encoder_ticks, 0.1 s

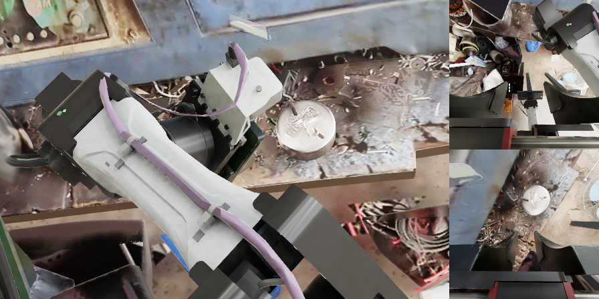R joints 32 135 112 -75 46 107, 422 -1 43, 30 -66 -69, -93 -35 -8, 39. L joints 11 84 110 -86 6 10, 274 189 307, 50 -2 -87, -3 -100 0, 87. Camera 140 -43 714, 39 8 -92, -24 -95 -18
2416,3584,3321,1200,2570,3263,39,2170,3007,3297,1066,2120,2166,87

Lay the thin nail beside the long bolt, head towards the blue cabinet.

2418,3590,3318,1184,2567,3264,24,2170,3007,3297,1066,2120,2166,87
